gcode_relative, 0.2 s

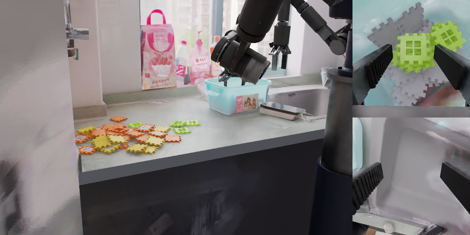R 466 -414 138, -1 4 -100, -4 -100 -4, 75. L 532 -157 74, 32 -41 -85, -80 -61 -1, 61. Camera -306 1113 409, 65 -71 -29, -74 -67 0

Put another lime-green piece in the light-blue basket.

T2 G91 G1 X-3.5 Y5.7 Z29.0 A0.2 B-0.1 C-0.2 S68.5
